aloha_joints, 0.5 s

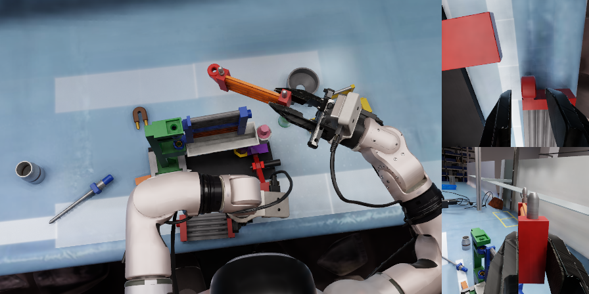R joints -45 -74 23 -9 82 4 32, 329 -77 338, 48 87 13, 87 -49 8, 19. L joints -93 16 -91 0 -88 73 4, 200 -15 38, 0 0 -100, -100 3 0, 30. Camera 86 37 952, 28 -3 -96, -10 -100 0
[-1.630, 0.272, -1.581, 0.001, -1.532, 1.282, 0.076, 0.35, -0.784, -1.290, 0.408, -0.160, 1.436, 0.072, 0.560, 0.23]

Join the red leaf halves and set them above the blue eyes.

[-1.578, 0.244, -1.626, 0.045, -1.466, 1.233, 0.056, 0.36, -0.784, -1.290, 0.408, -0.160, 1.436, 0.072, 0.560, 0.00]
